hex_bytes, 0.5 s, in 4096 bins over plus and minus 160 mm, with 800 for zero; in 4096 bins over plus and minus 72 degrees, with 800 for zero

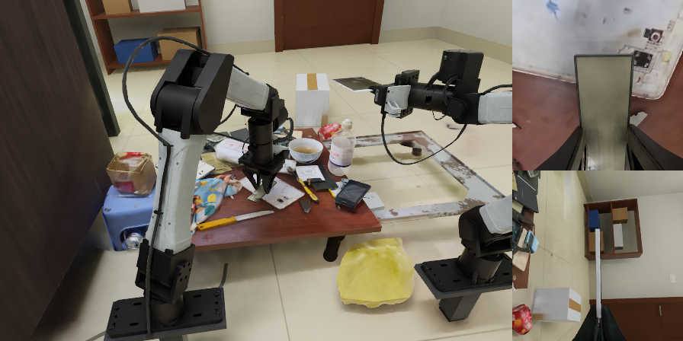R 293 257 781, -68 11 72, -4 -99 11, 3. L 17 489 693, 4 100 3, 85 -2 -52, 29. Camera 548, 0 53 85, 100 0 0

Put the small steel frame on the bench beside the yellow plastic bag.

800800800800800800FFF935CF09437B37FCB40FFF
